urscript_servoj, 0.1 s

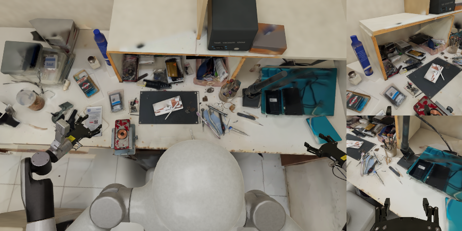R joints -72 47 84 -97 44 21 73, 258 -534 261, 69 40 -60, 51 -86 0, 69. L joints 66 45 -63 -117 -48 14 -49, 314 407 223, 77 -46 -45, -54 -84 -6, 69. Camera 54 47 1168, 31 1 -95, 4 -100 0
servoj([-1.2504, 0.8254, 1.4615, -1.6933, 0.7617, 0.3665, 1.2814]) # right
rq_move(0) # right
servoj([1.1468, 0.7849, -1.0917, -2.0416, -0.8426, 0.2479, -0.8591]) # left
rq_move(0) # left

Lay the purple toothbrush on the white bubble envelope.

servoj([1.0698, 0.8061, -0.8648, -2.1402, -0.8003, 0.1733, -0.6595]) # left
